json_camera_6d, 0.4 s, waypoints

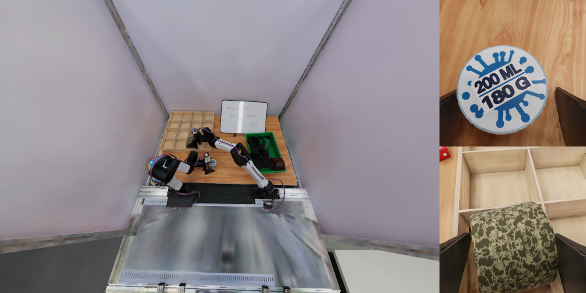R -238 -45 1053, -96 1 28, 14 -86 49, 89. L -52 150 988, 94 5 35, 14 86 -50, 90. Camera 953, -1 -51 -86
{"right": {"position": [-0.238, -0.045, 1.053], "rotation": [-0.244, -0.514, -0.823, 0.140, -0.858, 0.495], "gripper": 0.089}, "left": {"position": [-0.052, 0.150, 0.988], "rotation": [0.324, -0.515, -0.794, 0.144, 0.856, -0.497], "gripper": 0.090}}

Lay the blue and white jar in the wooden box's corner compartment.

{"right": {"position": [-0.238, -0.045, 1.053], "rotation": [-0.244, -0.514, -0.823, 0.140, -0.858, 0.495], "gripper": 0.049}, "left": {"position": [-0.053, 0.147, 0.991], "rotation": [0.331, -0.528, -0.782, 0.170, 0.849, -0.501], "gripper": 0.048}}
